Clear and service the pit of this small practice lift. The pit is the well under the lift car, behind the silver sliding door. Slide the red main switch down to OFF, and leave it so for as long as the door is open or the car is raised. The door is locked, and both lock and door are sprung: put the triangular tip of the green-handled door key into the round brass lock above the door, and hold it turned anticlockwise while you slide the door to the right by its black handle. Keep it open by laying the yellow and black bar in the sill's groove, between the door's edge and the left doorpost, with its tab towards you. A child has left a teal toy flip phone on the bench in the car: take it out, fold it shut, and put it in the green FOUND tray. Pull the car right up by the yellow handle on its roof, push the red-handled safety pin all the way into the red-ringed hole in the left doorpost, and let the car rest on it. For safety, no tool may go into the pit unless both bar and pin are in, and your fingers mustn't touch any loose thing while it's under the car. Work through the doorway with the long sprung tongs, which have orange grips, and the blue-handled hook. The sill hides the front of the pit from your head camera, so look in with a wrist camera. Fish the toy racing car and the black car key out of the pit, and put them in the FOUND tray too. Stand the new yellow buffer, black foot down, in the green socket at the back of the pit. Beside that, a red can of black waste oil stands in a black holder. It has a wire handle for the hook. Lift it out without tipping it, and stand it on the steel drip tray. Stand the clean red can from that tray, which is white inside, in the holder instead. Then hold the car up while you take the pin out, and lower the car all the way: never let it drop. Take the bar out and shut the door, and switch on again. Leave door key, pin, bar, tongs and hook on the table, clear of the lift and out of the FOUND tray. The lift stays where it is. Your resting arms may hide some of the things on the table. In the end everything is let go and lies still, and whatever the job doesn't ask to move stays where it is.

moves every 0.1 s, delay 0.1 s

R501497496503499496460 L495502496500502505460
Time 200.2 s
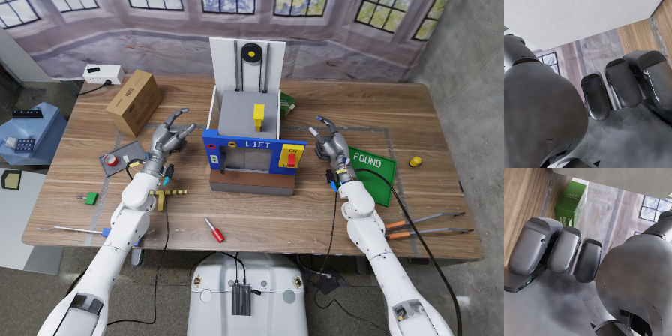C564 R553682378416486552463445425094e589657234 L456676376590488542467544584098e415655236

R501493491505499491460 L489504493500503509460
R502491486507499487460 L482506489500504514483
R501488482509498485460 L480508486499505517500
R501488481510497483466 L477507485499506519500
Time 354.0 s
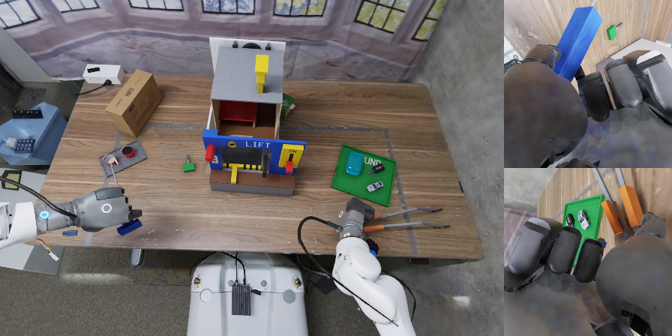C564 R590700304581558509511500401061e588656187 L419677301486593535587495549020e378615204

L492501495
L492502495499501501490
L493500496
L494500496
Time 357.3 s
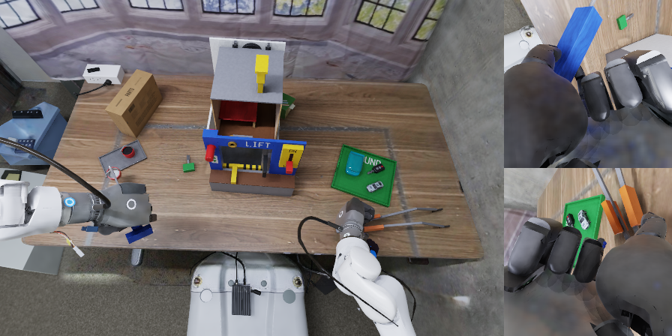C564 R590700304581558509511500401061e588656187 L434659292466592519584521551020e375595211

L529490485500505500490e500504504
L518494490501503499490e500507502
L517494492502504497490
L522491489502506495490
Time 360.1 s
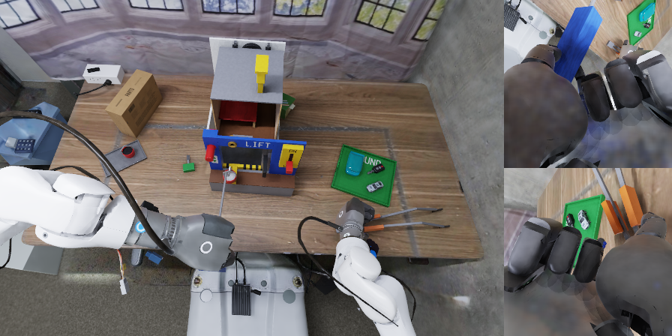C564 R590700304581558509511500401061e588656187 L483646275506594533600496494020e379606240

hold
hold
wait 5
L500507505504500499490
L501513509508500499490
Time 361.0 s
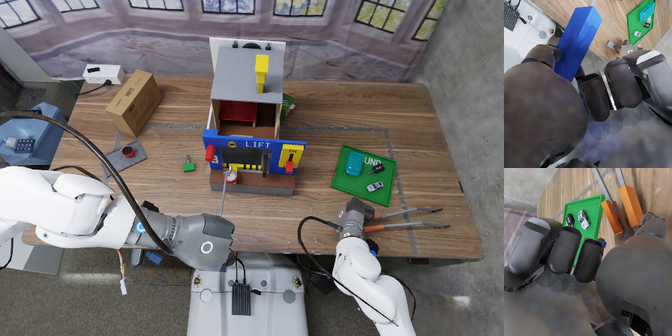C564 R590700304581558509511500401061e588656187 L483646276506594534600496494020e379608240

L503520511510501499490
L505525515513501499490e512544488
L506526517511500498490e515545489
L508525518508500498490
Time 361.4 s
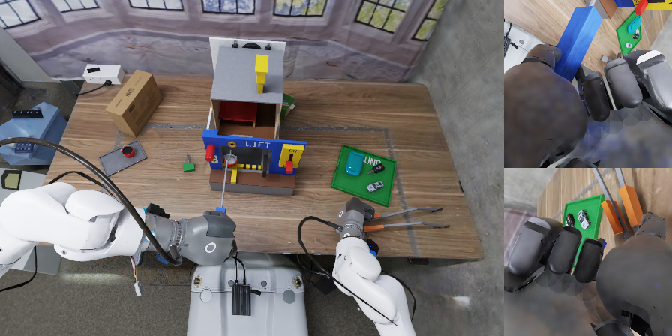C564 R590700304581558509511500401061e588656187 L484656284506586551600497493020e382619236

L506516511504500498490
L506513514
L506516524500499499490e504502511
L504511518e498492509
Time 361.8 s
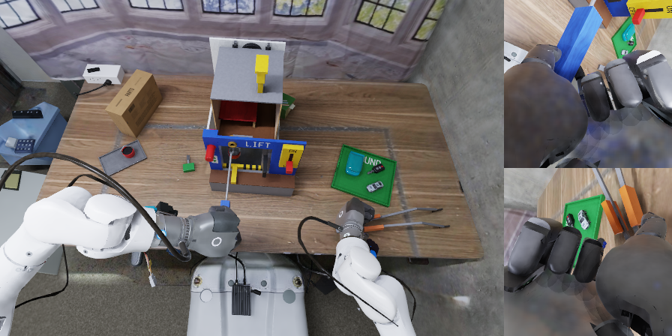C564 R590700304581558509511500401061e588656187 L486663291507582556600496494020e387629236

L503510516
L503512526497500500490
L502508521e502493518
L503507521e501489519
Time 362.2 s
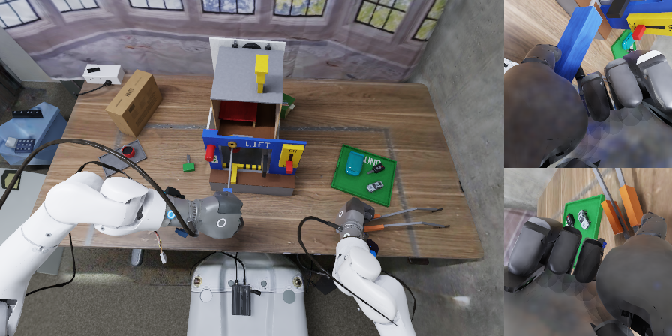C564 R590700304581558509511500401061e588656187 L487667300506583555600495495020e389629242

L502512527498500501490
L502509520
L504507519497500500490
L504510526497500500490e507492523
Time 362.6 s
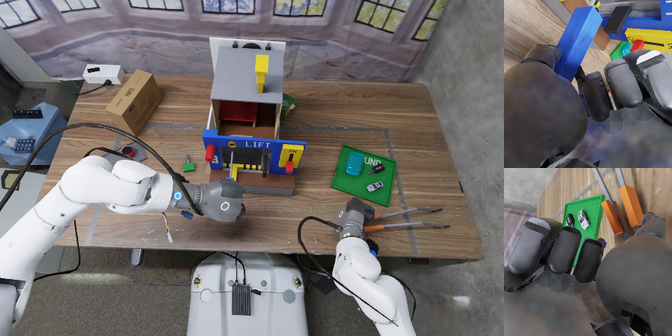C564 R590700304581558509511500401061e588656187 L488671309505585553600496496020e391627249

L504510530497499500490e507488524
L503509525497499500490
L503508518497499500490
L504508513
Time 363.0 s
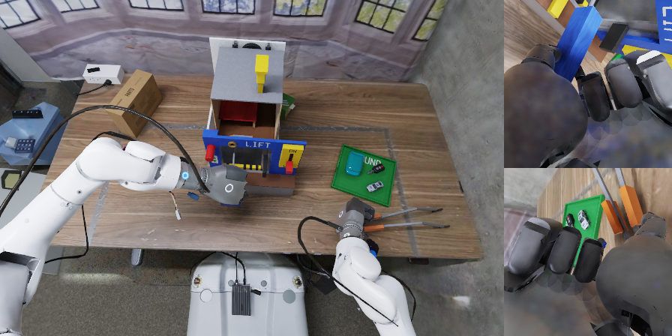C564 R590700304581558509511500401061e588656187 L489674320505586550600496498020e394626257

L503509508e500491508
L502510503498500500490e496489505
L498512501
L498512500
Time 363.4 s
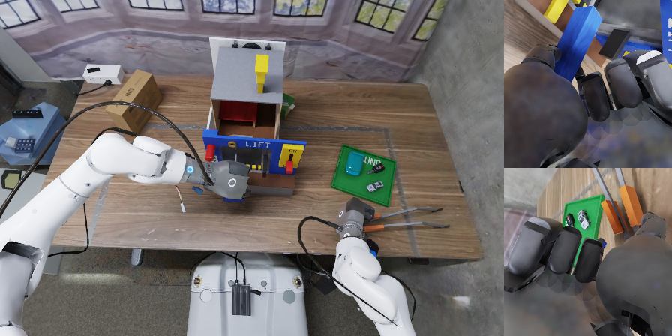C564 R590700304581558509511500401061e588656187 L491678323505587549600496498020e396624260

L499507499
L500506498
L500507500e496495499
L500509499e496495499
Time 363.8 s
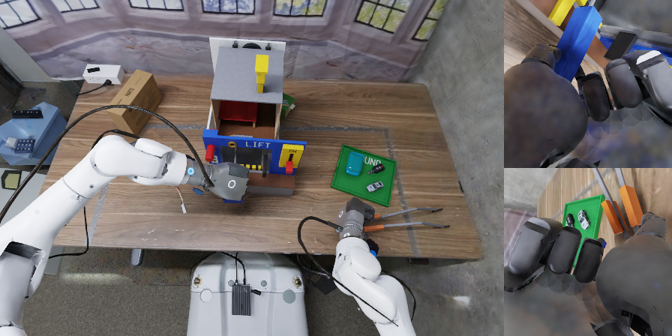C564 R590700304581558509511500401061e588656187 L490681323505587548600496498020e396624259

L498507499
L499506498
L500507500
L499506499
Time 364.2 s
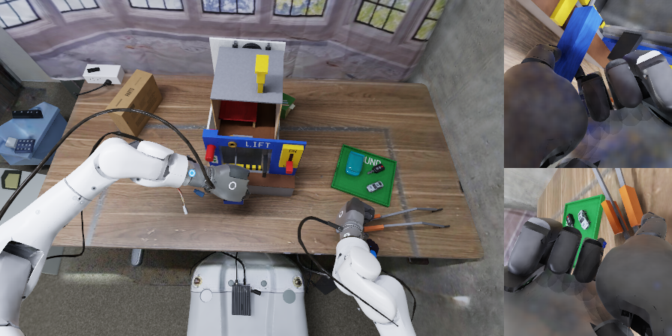C564 R590700304581558509511500401061e588656187 L490683324505587549600496498020e395623259

L500503498
hold
hold
hold
R500500500500500500483 L500501493
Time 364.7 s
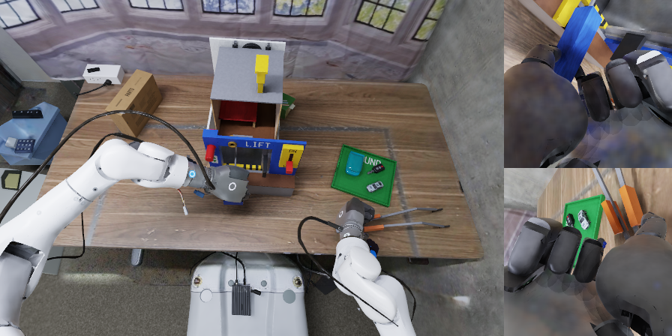C564 R590700304581558509511500401061e588656187 L490684323504587548600496498020e395624259

R500500500500500500483 L500501487
R500500500500500500495 L499498479
L499494474
L498486472499500500490
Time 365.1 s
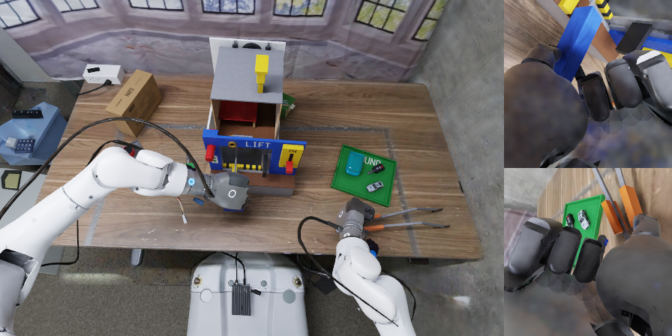C564 R590700304581558509511500401045e587656187 L490684317505588548600496498020e393623256

Re492503498 L497480472498500500490
Re490503498 L497480479
L498479480499499501490
L499476478498499501490
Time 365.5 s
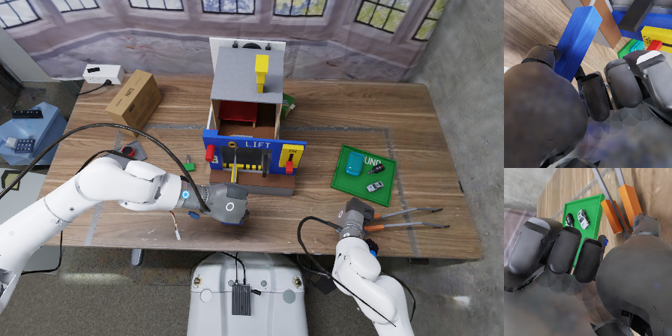C564 R590701304581558509511500401045e586657186 L490676306505589545600495499020e388619251

L500473478498500501490
L499481487
L501482486500500500490
L502479478499499500490
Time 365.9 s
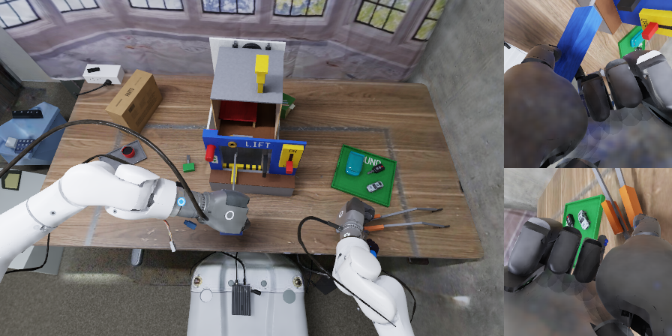C564 R590700304581558509511500401045e585657186 L490668298504591541600495500020e385614249

Re492503499 L504476473498499501490
Re491503498 L502485484
L501490482500499501490
L500490473499498502490e494495487
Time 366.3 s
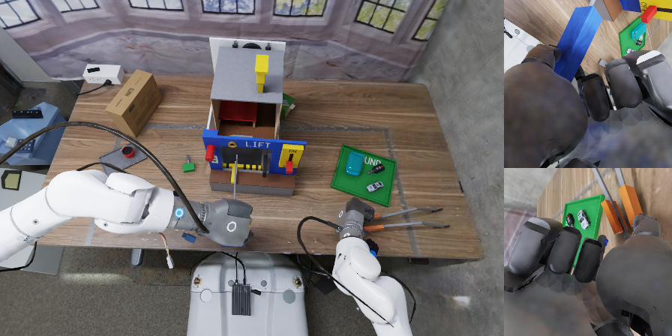C564 R590700304581558509511500401045e583658186 L492660289503592539600496501020e382610247

L500491468499499503490e495496487
R491490504501496500500 L495502472501495504490
R482479508502491500500 L488512473501491507490
R477472512503489501500 L484520483502491507490
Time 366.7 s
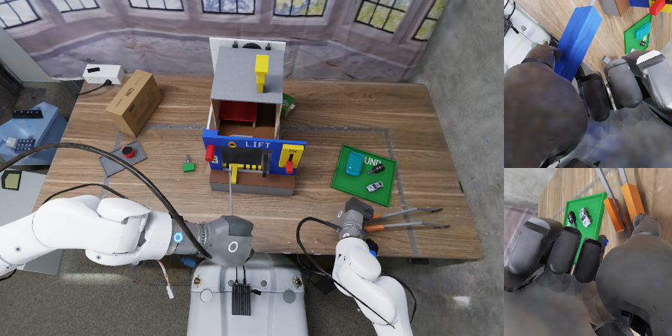C564 R588698305581558512515500401045e584657186 L491659278496592538600500508020e379606241

R479470513503489500500 L485522496503492505490e495498479
R479470513504489500500 L484523502502492505490e497504481
R486478509503493500500 L490516501501494503490
R486479509503493500500 L490515508503494501490
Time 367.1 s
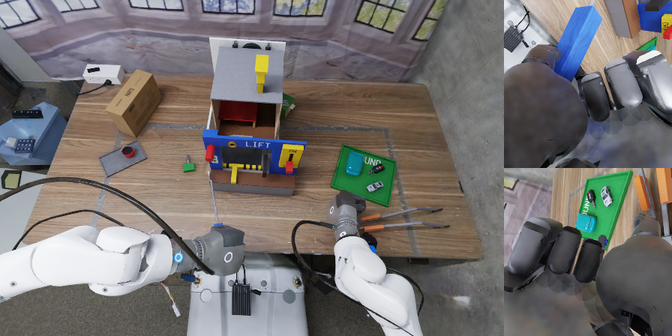C564 R579688309577558526529504405045e587657189 L485667277485590541598507520020e377604233

R482475511503490500500 L488518517505493500490
R479470512503489500500 L485522518505493501490e499504485
R486476510503492500500 L489517511503495501490e501513487
R486476511504492500500 L490516514503495500490
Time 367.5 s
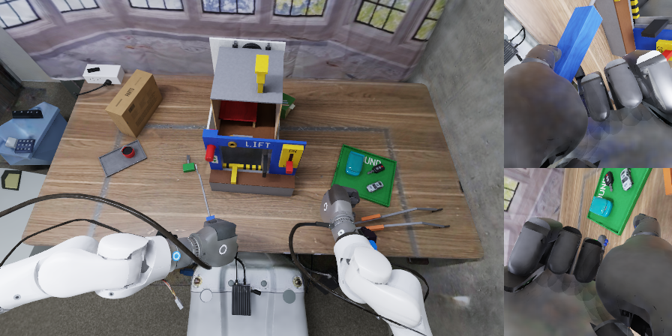C564 R571679312573557538542507409045e589657194 L480674284481587546595506529020e376602229

R482474511503491500500 L487519521505494500490
R479470513503490500500 L485522523505493499490
R486475511504493500500 L489518514503495500490e502518487
R487475511504492499500 L487519512502496501490e503525485
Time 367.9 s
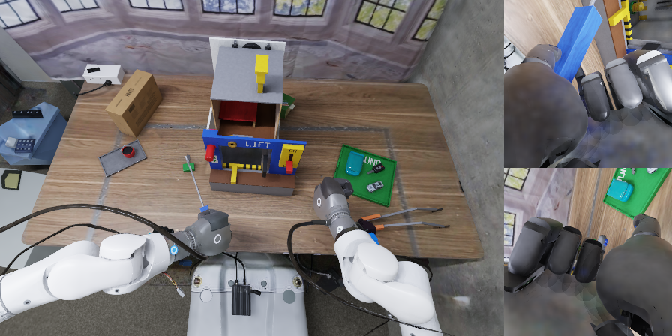C564 R564670316567557548553510416045e591658201 L476681292477583551593503537020e376605225

R481474510503490499500 L485520518504496500490
R480468513504490499500 L481523521505495500490
R486475511504493499500e516492524 L487518513503497500490e505522484
R487475511504492499500e522487525 L487519511502497500490e507528482
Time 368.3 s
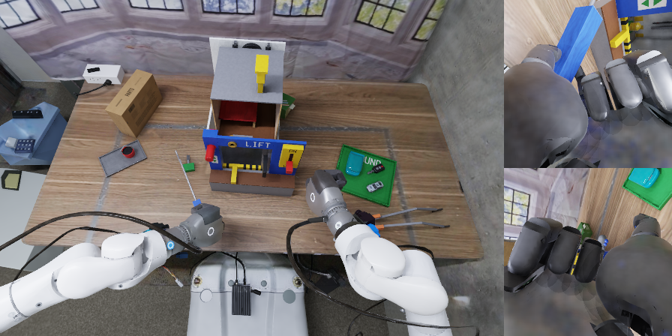C564 R556661319560555559563513424045e594657210 L470688300474579555591501542020e377613220

R482474509503490498500 L484519517504496500490
R481469512504490498500 L480523520504496501490
R485476511503492499500e518484527 L486518513502497500490e507519489
R486476511504492498500e521479526 L487519512502497500490e508521488
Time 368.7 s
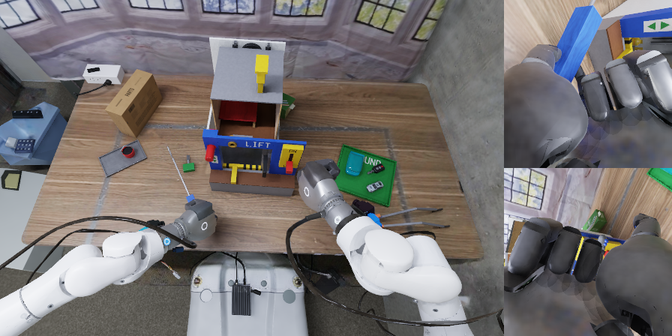C564 R548651322552552568573514433045e600653221 L464696306471576558589499545020e380621215

R482474510504491498500 L486519516504497500490
R478470511504489498500 L483523517504497500490
R485476510503492499500e514479526 L489519511
R486476511503493499500e514476526 L492517507500498500490
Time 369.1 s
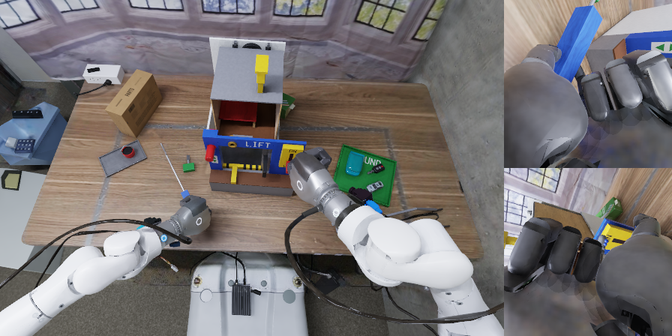C564 R541642325543548576582515444045e606645232 L458703313469573561588496548020e383627212

R482475511503491498500 L494516508502498501490
R478470513504490499500 L494518507
R484477511503493499500 L497514503
R484477512502493499500e505479525 L498509502
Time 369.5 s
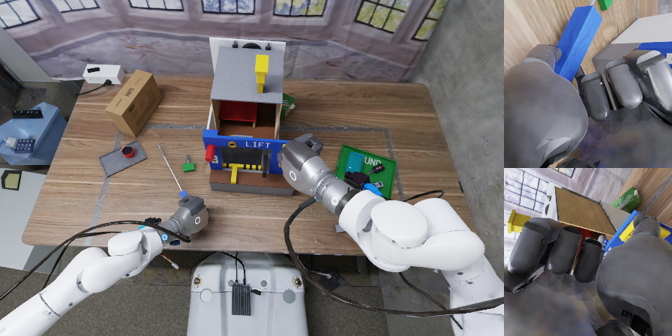C564 R533633329534545582588516455045e610637242 L456710315467571562587496550020e384631212

R479475512502492500500e504475528 L499507502
R479470515504492500500 L500508501
R483477511503493500500 L500505501
R483477511502493500500 L501502500
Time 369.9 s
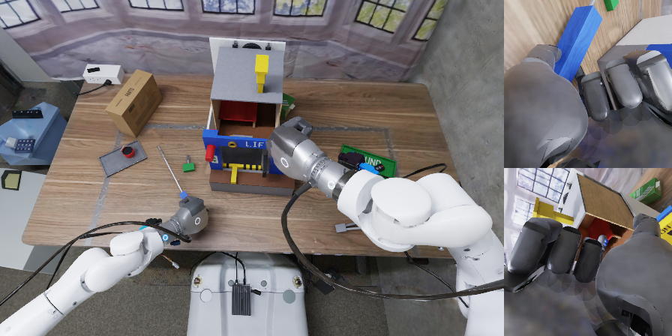C564 R526624333525543587592517465045e610630252 L455713316467571562587496550020e385632212

R478475512502492500500
R476471514503491500500
R482478509503493500500e498479518
R483477510503493499500e500477517
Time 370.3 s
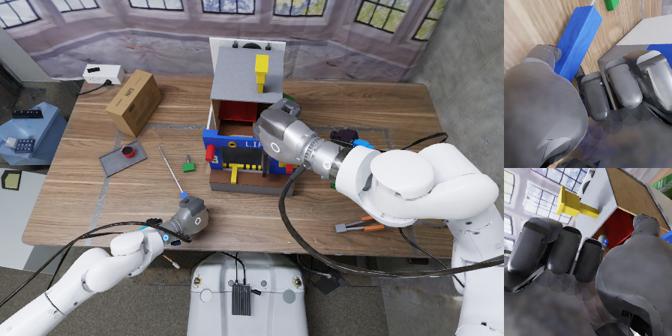C564 R518615337515541590595517476045e607624261 L455713316467571562587496550020e386633212

R480476513502492499500
R477471516503491500500
R484480511502494500500
R488486516501495500500e498481511
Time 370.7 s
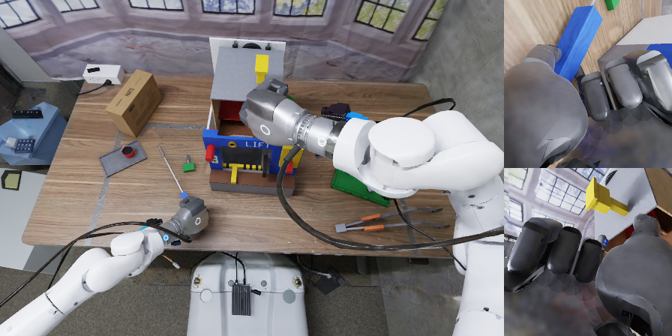C564 R510606342506538592598517487045e605616268 L455713316467571562587496550020e386633212

R487490522501494499500e499480511
R492491521502497499500
R496498517
R497503515e502493501
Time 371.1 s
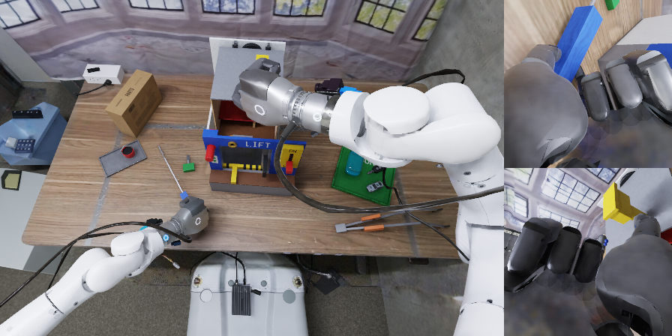C564 R507603349501536593598517493045e604611272 L455713316468571562587496550020e386633212

R499505514e505491500
R501504513
R500503510
R499502508
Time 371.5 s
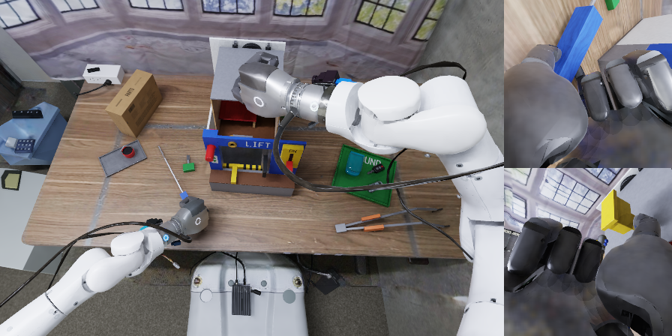C564 R507604354500536593598517493045e605609272 L455713316468571562587496550020e386633212

R498501507
R499501507e503493500
R499501507e504492500
R501502507
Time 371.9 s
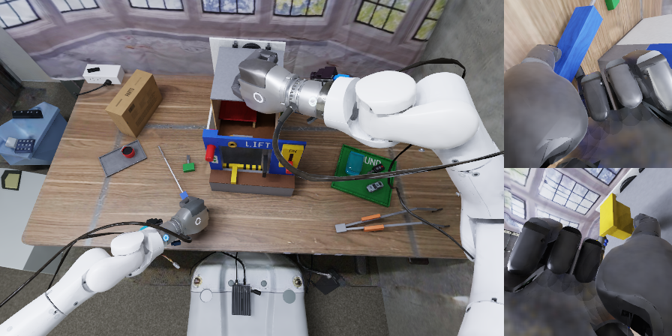C564 R506605357500537593598517493045e605608272 L455713316468571562587496550020e386633212

R500501504
hold
hold
hold
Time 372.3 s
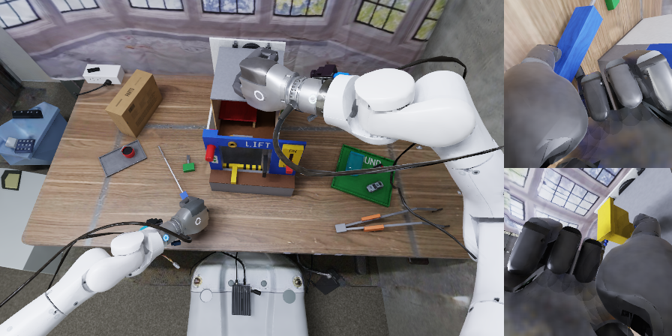C564 R507606358500537593598517493045e605607272 L455713316467571562587496550020e386633212

R500499501500499500460 L500500501501500500528
R501499501500499500460 L500500501501500500528
R500498500500500501485 L505489493500500499517
R499496500500500502485 L509479487499501499500
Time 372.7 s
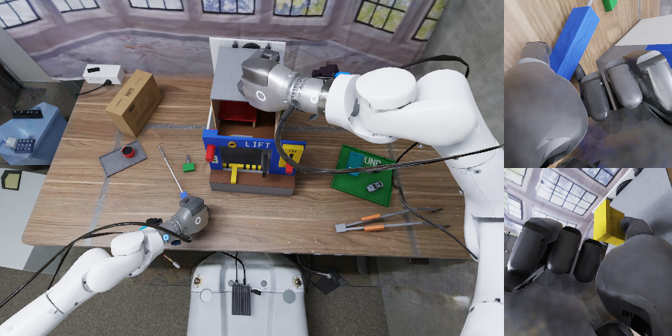C564 R508606359500537593598516493017e606607272 L456712316467571562587496550041e385632212

R499496500500500502485 L510468492500504500500
R499496500 L509464498500506500500
R499496500 L508463502500506500500
R499496500 L506463507501507501500
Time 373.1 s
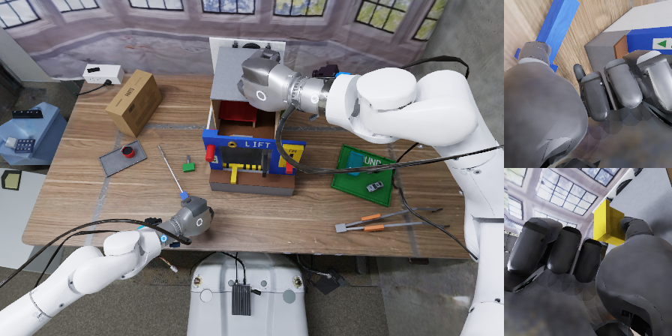C564 R508606359500537593598517493018e606607272 L460701312472573562589495545041e382626213

R499497500 L506462512501508501500
R499497500 L506461514501508500500e499496513
R499498500 L504470512501505500500e502505507
L505470512501505499500
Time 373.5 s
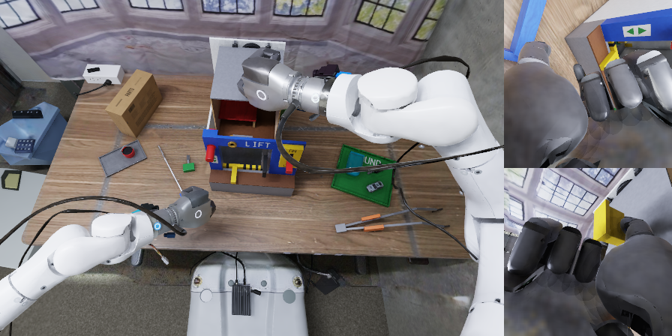C564 R508606359500537593598517493018e606607272 L463688314479574563593496536041e380621218

Re503496499 L506467511500507499500
Re503496499 L505462514501507500500
L502471513501505500500e503503515
R500498500 L505473512501506500500e505506519
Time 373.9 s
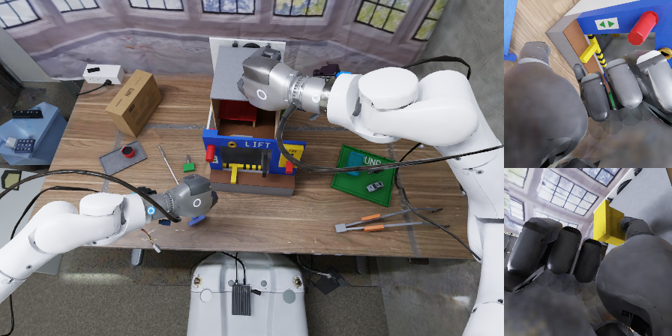C564 R508606359500538593598518493018e607607271 L466676317486575564596495527041e380619225

R499497500 L509468513500507500500
R499497500 L509462517500508500500
R500498500 L505473514501505500500
R499497500 L506475516501506500500
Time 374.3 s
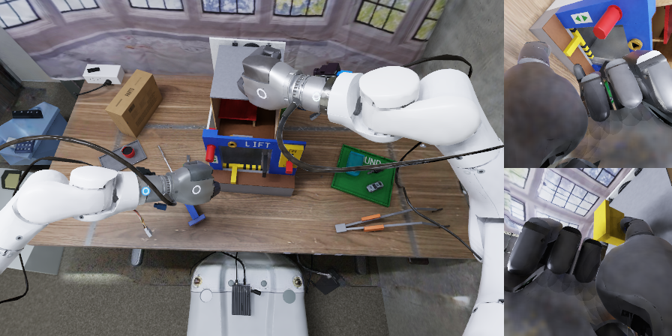C564 R508605359500537593598518493018e607606272 L469664321492576564598495517041e382619235

R499496500 L511474516498509501500e510494539
R499496500 L512468522499510501500
L510480529500511502500
L508493531499511503500
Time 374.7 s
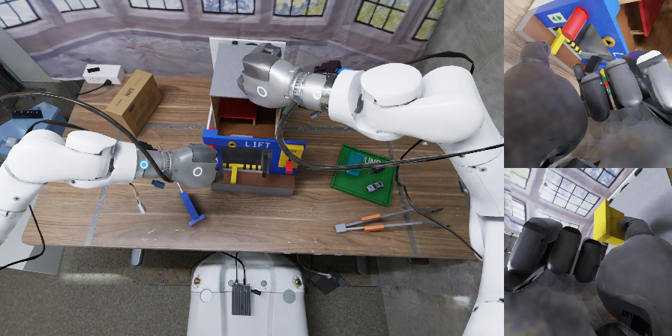C564 R508604359500537593598518493018e607605272 L473654327500577563600497504041e385616249

L506498521498507502500e509484527
L504504514499503500500e500482512
L498513513
L499515510499501501500
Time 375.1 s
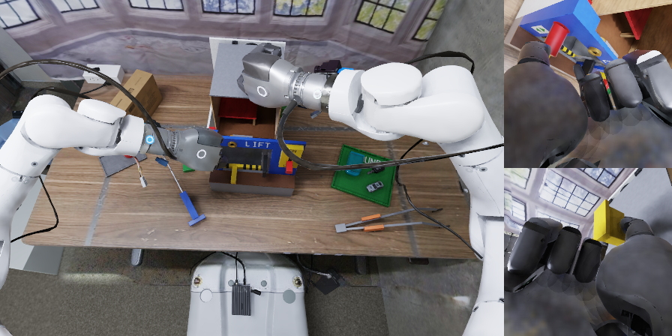C564 R508604359500537593598518493018e606605272 L475655336504578562600499495041e390612260

L502510509499502501500
L501508507e498487505
L501505504e494484501
L497507504
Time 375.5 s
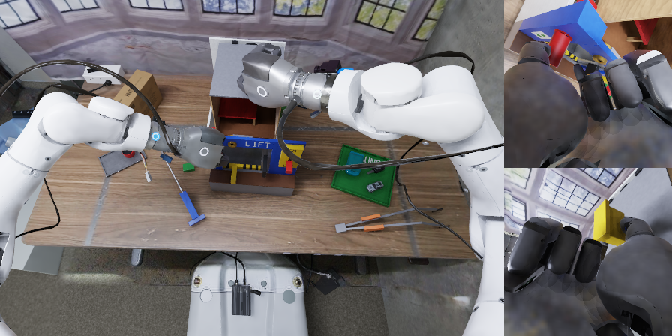C564 R508604359500537593598518493018e606605272 L475658339504579562600500494041e391611262

L499507504
L499507505
L501506505e498494501
L501505504e497492501
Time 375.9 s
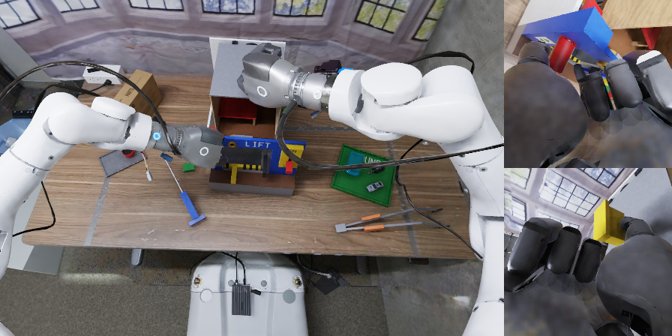C564 R508604359500537593598518493018e606605272 L475661341504579562600500493041e390609263

L498504502
L498502500
hold
hold
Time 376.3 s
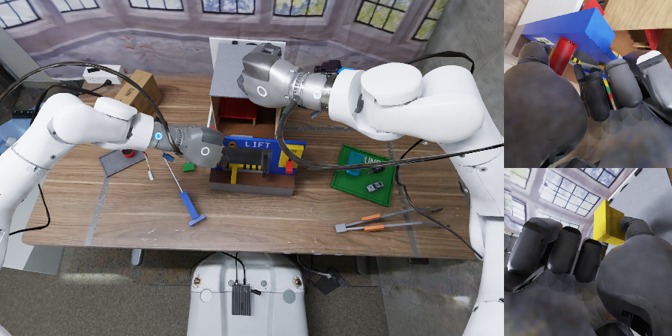C564 R508604359500537593598518493018e606605272 L475662341504579561600500493041e390608263

hold
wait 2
L500500500500501500460
L500500500500501500460
L500500501500500500484
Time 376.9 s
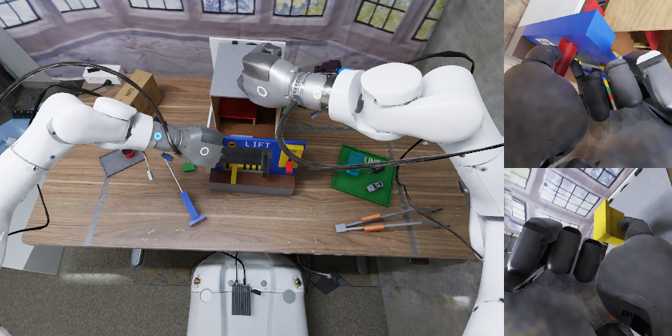C564 R508604359500537593598518493018e606605272 L475662341504579562600500493018e390608263

L501500501500500500484
L501500500500500500484
hold
hold
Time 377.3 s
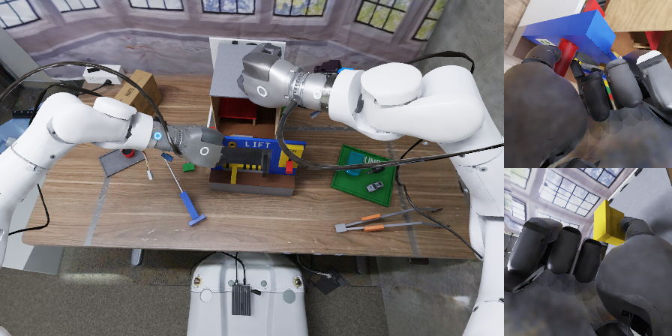C564 R508604359500537593598518493018e606605272 L475662341504579561600500493018e390607263

L500500493
L500500486
L499500474
L498500470
L499505466
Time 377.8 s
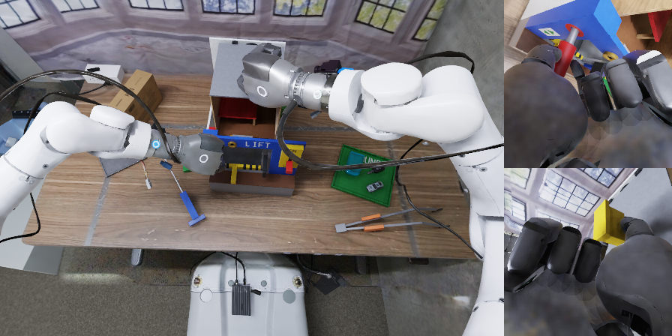C564 R508604359500537593598518493018e606605272 L475662335504579562600500493018e387607258

L500509465
L502518466
L504525471500501500490
L504524476
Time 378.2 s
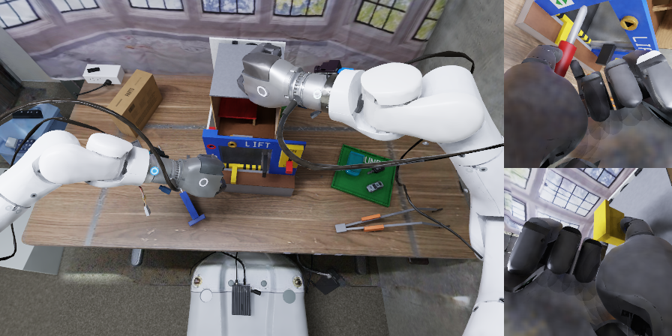C564 R508604359500537593598518493018e606605272 L476666323504578562600500493017e382606249

R499504500 L505526477
R499508500 L506529478
R499511500 L507533476499501500490
R499508500 L504521483
